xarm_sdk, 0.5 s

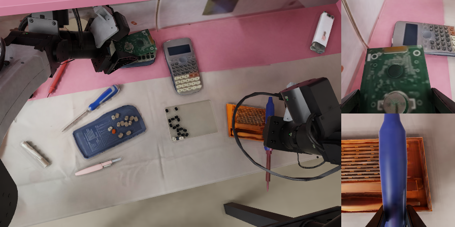R 247 -270 47, 24 -6 -97, -35 -94 -3, 20. L 522 23 57, 16 -85 -50, -98 -18 0, 66. Camera 203 42 582, 24 -16 -96, -21 -97 10
right.set_servo_cartesian([246.7, -269.7, 46.8, -178.4, -14.3, -21.0])
right.set_gripper_position(171)
left.set_servo_cartesian([522.1, 23.2, 56.7, -179.5, -60.1, -80.0])
left.set_gripper_position(568)

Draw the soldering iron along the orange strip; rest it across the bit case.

right.set_servo_cartesian([253.1, -271.4, 51.6, -178.2, -15.1, -21.4])
right.set_gripper_position(3)
left.set_servo_cartesian([526.1, 26.6, 50.4, -178.2, -58.7, -80.1])
left.set_gripper_position(216)
